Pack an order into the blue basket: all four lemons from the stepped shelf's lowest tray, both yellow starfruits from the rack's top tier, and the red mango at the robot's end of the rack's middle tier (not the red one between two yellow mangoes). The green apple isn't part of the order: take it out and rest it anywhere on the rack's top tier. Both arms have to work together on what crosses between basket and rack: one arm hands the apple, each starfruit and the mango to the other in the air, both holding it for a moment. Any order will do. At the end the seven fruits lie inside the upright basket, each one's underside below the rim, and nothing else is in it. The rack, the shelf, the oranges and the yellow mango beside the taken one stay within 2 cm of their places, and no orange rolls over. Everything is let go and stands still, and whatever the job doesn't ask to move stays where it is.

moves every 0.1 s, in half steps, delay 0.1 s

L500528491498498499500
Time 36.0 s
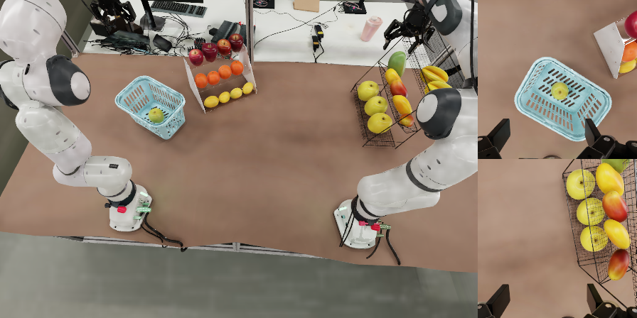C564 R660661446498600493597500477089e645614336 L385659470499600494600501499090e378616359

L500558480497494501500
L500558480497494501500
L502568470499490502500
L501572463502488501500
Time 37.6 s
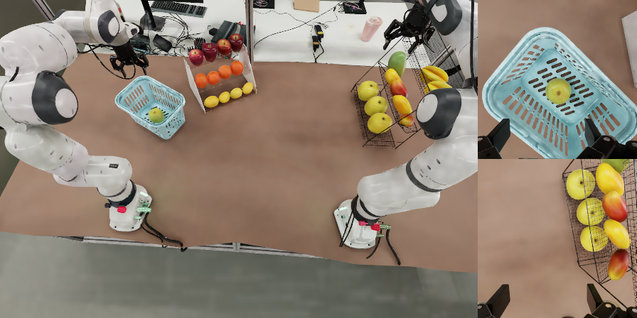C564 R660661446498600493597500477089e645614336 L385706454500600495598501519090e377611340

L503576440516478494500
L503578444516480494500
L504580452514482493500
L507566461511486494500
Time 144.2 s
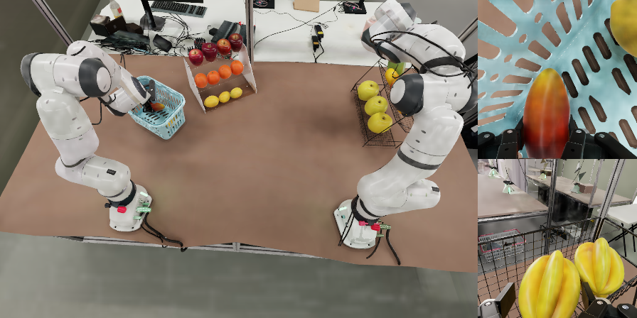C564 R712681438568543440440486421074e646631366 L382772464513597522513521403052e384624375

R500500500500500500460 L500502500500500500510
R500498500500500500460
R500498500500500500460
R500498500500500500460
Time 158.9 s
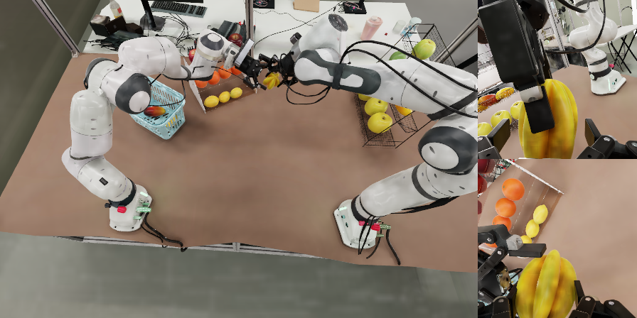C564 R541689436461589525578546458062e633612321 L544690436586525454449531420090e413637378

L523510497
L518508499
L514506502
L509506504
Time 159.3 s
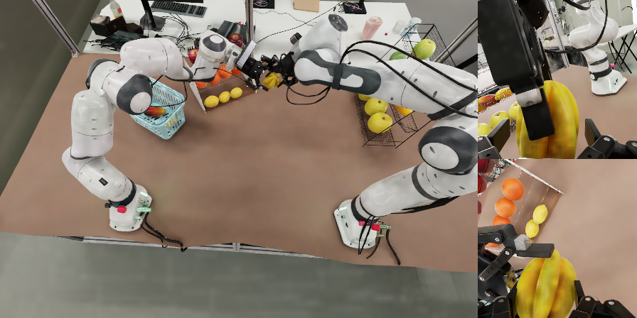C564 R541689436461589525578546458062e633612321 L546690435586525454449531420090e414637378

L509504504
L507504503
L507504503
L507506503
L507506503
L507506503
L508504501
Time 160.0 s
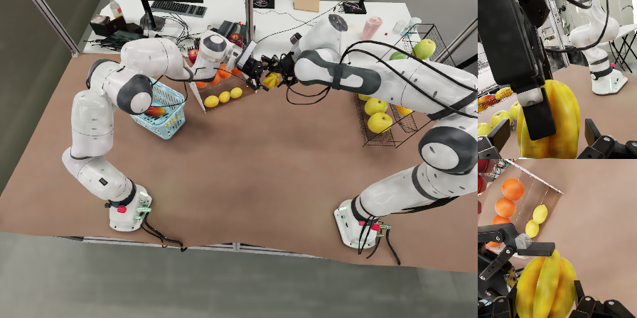C564 R541689436461589525578546458062e633612321 L546690435586525455449532420090e414637378

L506502501
hold
hold
hold
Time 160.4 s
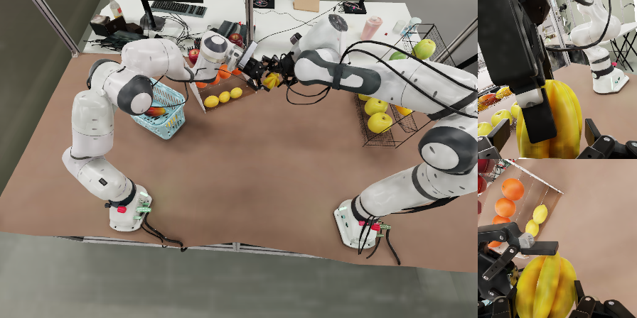C564 R541689436461589525578546458062e633612321 L547691435586525456449532420090e415637377

hold
L499500502499500502460
L497502501499500502460
L497502501499500502460
L500500500499500502460
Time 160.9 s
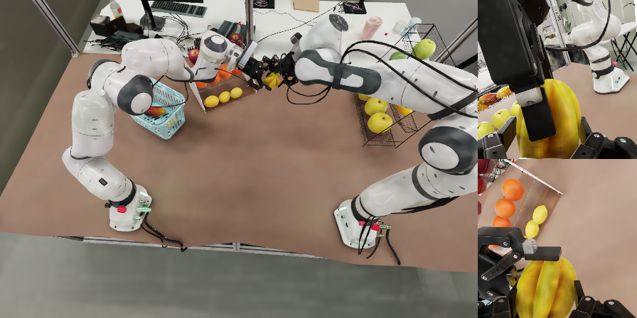C564 R542689436461589525578546458062e633612321 L547691435586526456449532420075e415637377

R492500494 L501500498499500502460
R492500494 L501500498499500502460
R492500494 L501500498499500502460
R492500494
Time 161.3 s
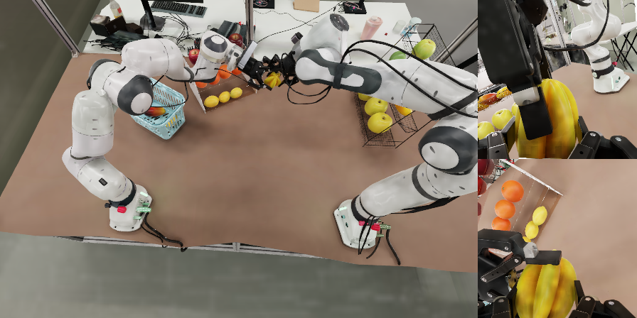C564 R543689436461589525578546458062e633612321 L547691435586526456449532420072e415638377

R492500494
R492500494
R492500494
R491500496
R491498496
R491498496
R491498496
R491498496
R491498496
R491498496
R491498496
R491498496
R491498496
R491498496
R491498496
R491498496
R491498496500498500517
R491498496500498500517
R491498496500498500517
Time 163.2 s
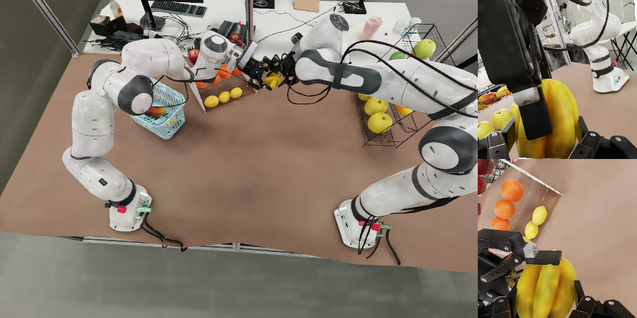C564 R542689436461589525579546458064e633612321 L547691435586526456449532420072e415638377

R496498500500500500511
R512498512
R519498517 L497500503
R518498519 L497500503
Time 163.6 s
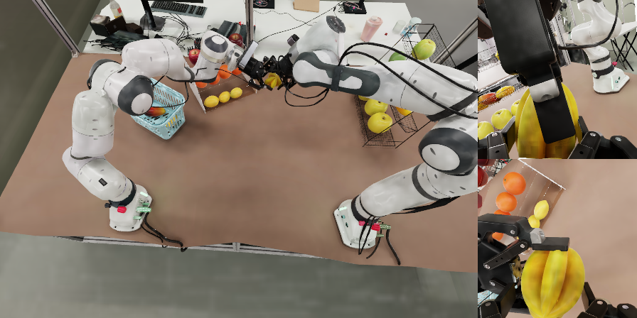C564 R539689433461589524579546460079e633612321 L547691435586526456449532420072e415638377

R520498520
R518498519
R518498519
R520498520
R518498519
R530472511
R542444504
R543446502
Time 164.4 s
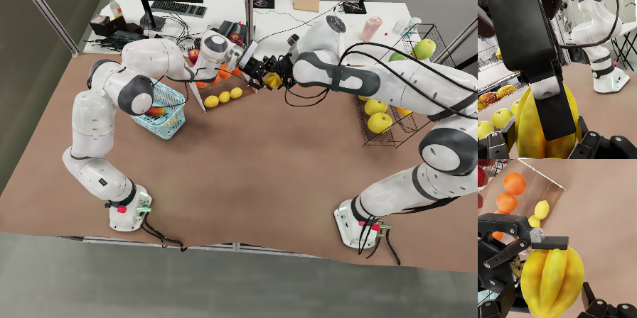C564 R539688433461589524579546460079e633612320 L547691435586526456449531420072e415638377

R559436501497508497500 L474496508
R572436500495512491500 L451490520
R572446506495514491500 L447488520
R586460515494520484500 L424490507496498505490
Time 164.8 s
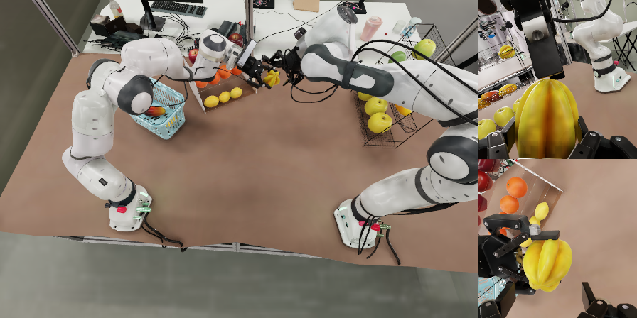C564 R545678430462589524578545458079e636611314 L544691439587526457450531419072e413637378

R600474521492524479500 L411494493491494509490
R606484524489528475500 L402498479489492515490
R610486528490530474500 L391500468488490517490
R612486529490532474500 L384502460487488518490
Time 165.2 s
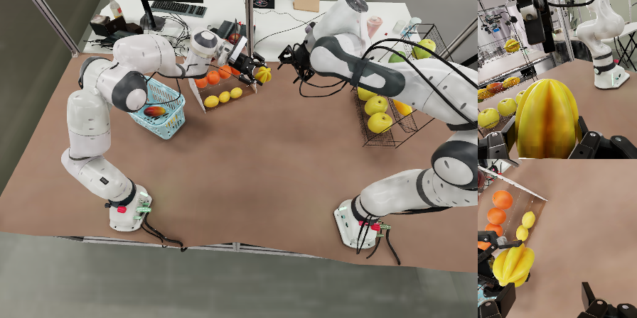C564 R554675429470593523577537449079e637611311 L535691442587528460453526416072e410634377

R610486528490530474500 L385504459486488520490
R613486527491532472500 L383506458486484520490
R615486528491532472500 L383508458486482522490
R613486527491532472500 L387510459487482523490
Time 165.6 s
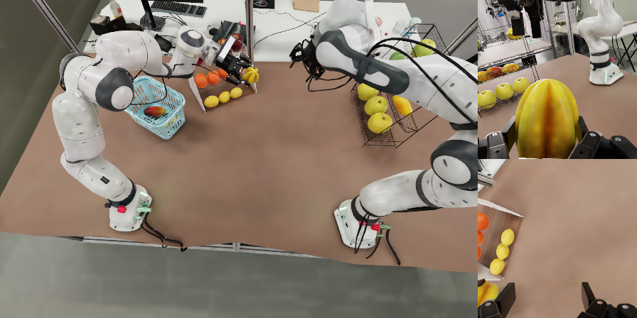C564 R567674430484597521574526437079e637611311 L521692441587533463457516411072e403626371

R611488526491532472500 L387512459487480523490
R612488529491532472500 L387514459487480523490
R608490529491530472500 L389514458487480523490
R609490532492530470500 L388514460489480524490
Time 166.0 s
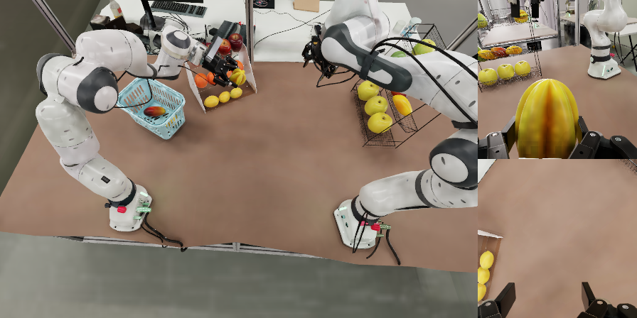C564 R581673430499598517567514427079e637611311 L506694440586540469464506407072e396620363

R610492533492530470500 L388514460488478525490
R608492534493530473500 L393514460489478524490
R610492534491532472500 L393514460489478524490
R612492533492532470500 L391516459489478524490
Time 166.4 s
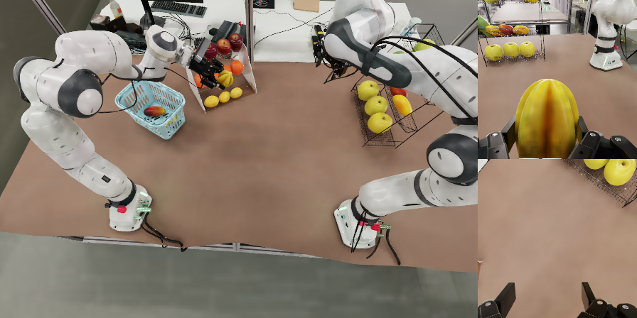C564 R594672430513598512558503419079e637611314 L492696439584549476474496403072e389615355

R609492532492532470500 L397516460489480524490
R609492532494532471500 L397516460489478524490
R611492531494532471500 L397516462489478524490
R606490528494530471500 L403516462489480524490
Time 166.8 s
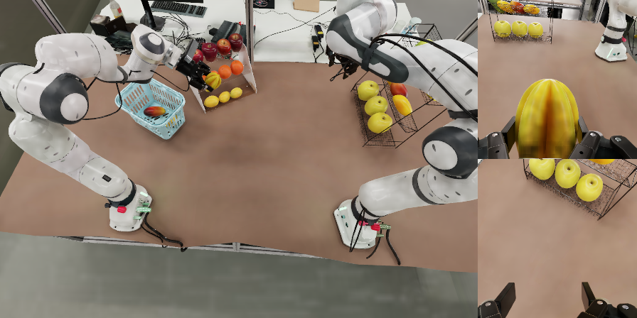C564 R607672431526596506546493412079e636611317 L477698437580557481486487402072e383613347

R610490528494532471500 L401516462489478524490
R610490528492532470500 L399518461491478524490
R604490528494530471500 L407518462492478523490
R608490529494532471500 L406518461492478523490
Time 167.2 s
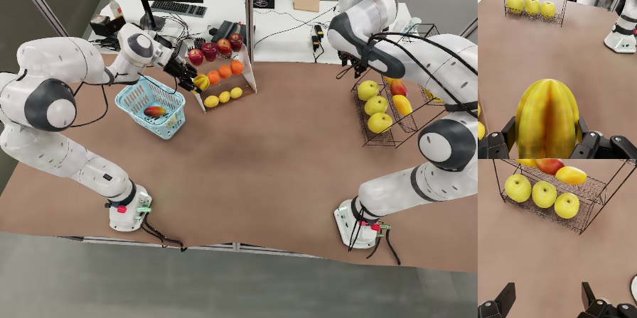C564 R620672431539592498532484407079e635612322 L463701436574566486499481402072e379611340

R612490529494534471500 L403520462491478524490
R605490526493532473500 L411520464492480523490
R608490527494532471500 L411520464492478523490
R611490526494532471500 L408520465492478523490
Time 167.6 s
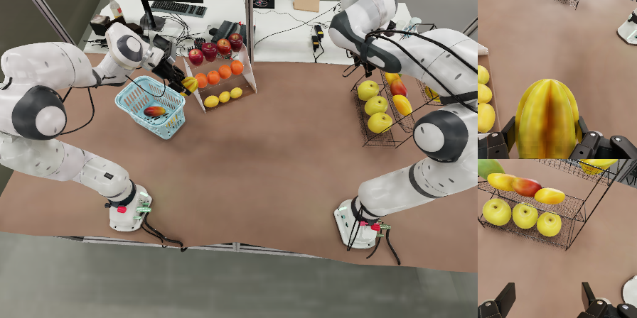C564 R632672432549586489517478404079e635612327 L450703435567574491513476404072e375610333

R606488524495530472500 L413520465493478521490
R606488522495530472500 L410522466492478523490
R609488521495532472500 L406524464494478524490
R605488521495530472500 L413522465494480524490
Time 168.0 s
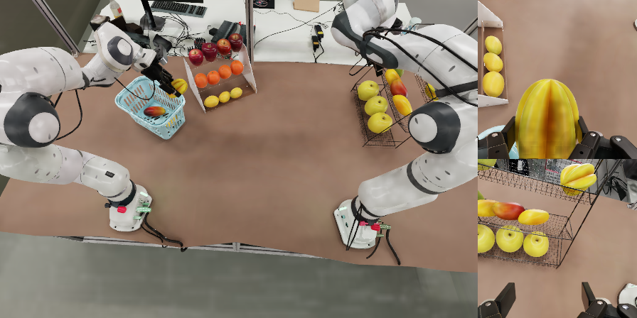C564 R645671433557579480501474403079e635614333 L437705434559580494527473407072e373610327

R605490519495532472500 L410522466495478522490
R607490520496532470500 L410524466494478524490
R602490518495532472500 L415524466493478521490
R604490519495532472500 L413526465492478523490
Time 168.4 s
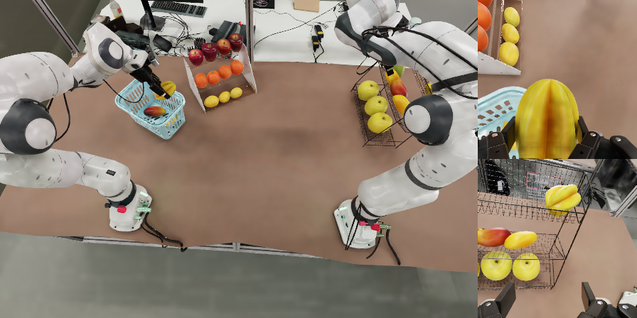C564 R659671433564570468483473405079e636616340 L421708432549587498543474414072e372611321

R606488518496534470500 L411526464492478523490
R600488517495532472500 L417524465492480523490
R601488515495532472500 L415524464492480523490
R603490514496532470500 L416524462492480523490
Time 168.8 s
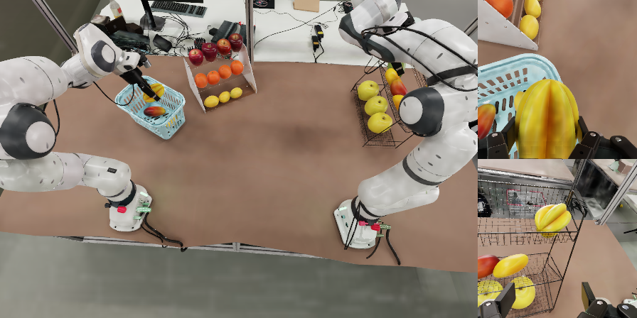C564 R669671432566563459469473409079e637618346 L409711431541591500555475420072e372611318

R600488512498532471500 L419524461493480521490
R601490511498532471500 L414524461493480521490
R596490511497530472500 L419522461493480521490
R590490510498528475500 L427520462494484519490
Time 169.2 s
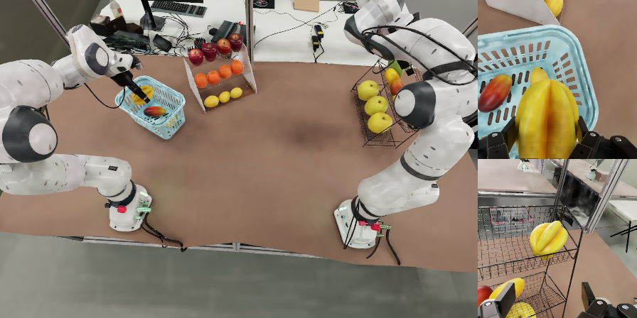C564 R681670432567554449454477414079e638621353 L395714430531595501567479429072e373612315

R576490511498524479500 L441518465493488515490
R565494503499518484500 L454516466494490513490
R555498499500514487500 L464516468495492511490
R549498494499510488500 L471514467496494509490
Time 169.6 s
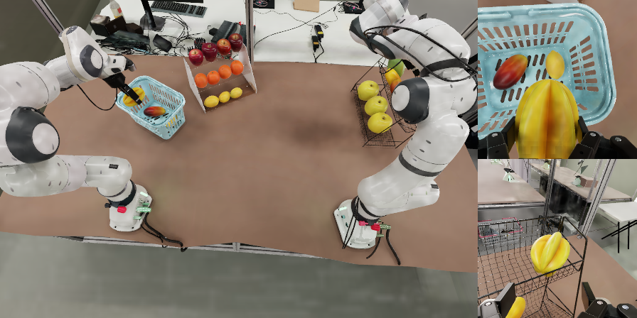C564 R690671432566549442444480419079e640624358 L385715429524597501574482435072e374612314

R545498492498508490500 L477512470497496507490
R544498491498506490500 L481512469497498507490
R544500489498504490500 L483512470497498507490
R545502488498504490500 L485512471497498507490
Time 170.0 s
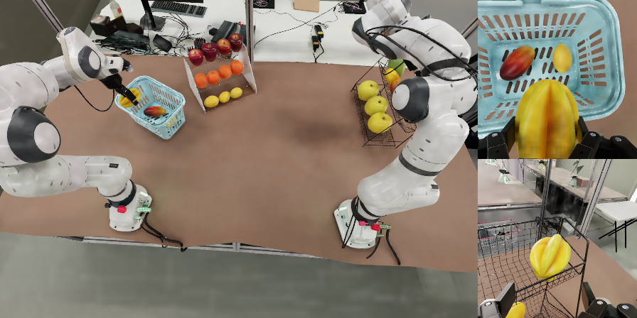C564 R692672430564548440442480421079e641625358 L381716428521598501578484439072e375612314

R547502488500504491500 L484510473498500505490
R544500489500502491500 L486510472498500505490
R540496494501500492500 L492508474
R537494497501500492500 L499508473
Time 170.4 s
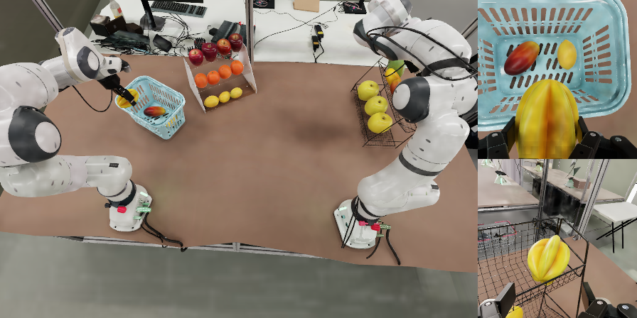C564 R694673429564547439440480422079e641625358 L378717428520598501579485441072e375612314

R536494499501500492500 L501508474
R536492499501498492500 L503508475
R536492499501498492500 L503508475
R535494501501498494500 L503508475
R535494501501498494500 L503508475
R535494501502498495500 L503508475
R535494501502498495500 L504506477
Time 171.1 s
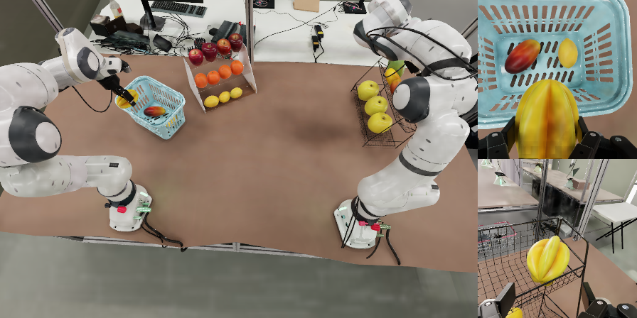C564 R694673429564546439440480423079e641625358 L378717427519598500579485441072e375612313

R533494500502500495500 L501502483
R533494500501500494500 L501500489
R533494500501500494500 L500498496
R533494500501500494500
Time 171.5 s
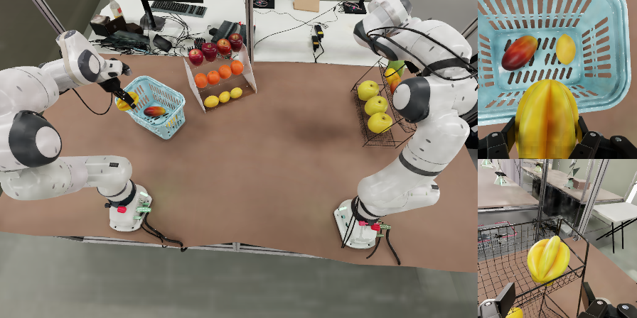C564 R694673429564547439440480422079e641624358 L378718425518598500579486440072e376612311

R533494500501500494500
R533494500501500494500
R530496501
R522498501
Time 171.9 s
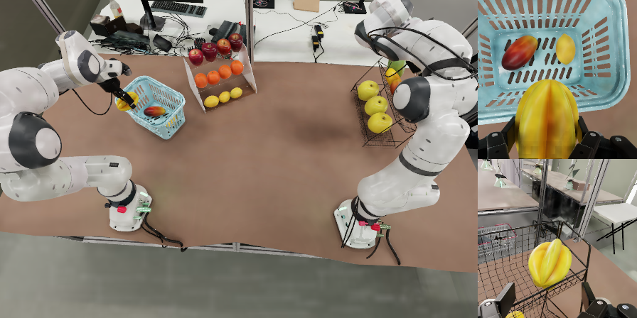C564 R696673429564546439439481423079e642624358 L378718424518598500579486440072e376613311

R511498501
hold
hold
R497498501
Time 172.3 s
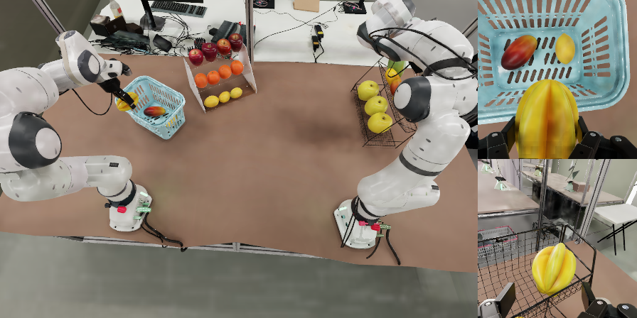C564 R699673429565545439439482423079e642624358 L378718424518598500579486440072e376613311

R496498500
R506502492500498500511 L516516523
R515506482500498500511 L534532542500498500490
R515508481499498502508 L535532544
R522508477 L547544556500494500490
